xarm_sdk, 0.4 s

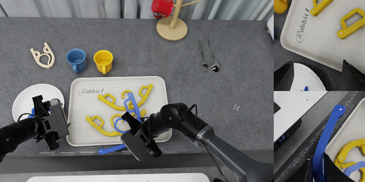R 168 -35 69, -12 54 -84, 72 63 30, 12. L 256 182 97, 57 -35 -75, -82 -28 -49, 67. Camera 12 -16 745, 45 -7 -89, -5 -100 6
right.set_servo_cartesian([167.8, -34.9, 68.7, 160.4, -27.6, 140.4])
right.set_gripper_position(105)
left.set_servo_cartesian([255.7, 181.9, 96.5, -146.5, -26.5, -87.7])
left.set_gripper_position(566)

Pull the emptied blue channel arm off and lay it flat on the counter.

right.set_servo_cartesian([167.8, -34.9, 68.7, 160.5, -27.7, 140.3])
right.set_gripper_position(0)
left.set_servo_cartesian([240.7, 110.6, 110.2, -150.9, -27.7, -106.0])
left.set_gripper_position(575)
